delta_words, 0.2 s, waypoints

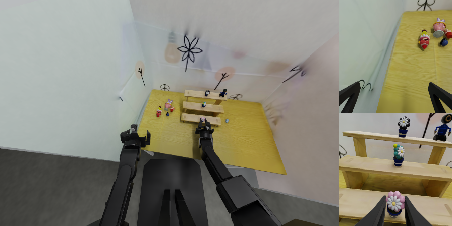R 226 578 282, 12 9 99, 99 -9 -11, 27. L -180 526 182, -10 56 82, 99 15 2, 99. Base. Camera 676, 0 86 50, 100 0 0

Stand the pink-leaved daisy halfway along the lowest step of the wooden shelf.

R right 1 down 3 near 1 tipaway 0 close 18 L right 0 B500500500
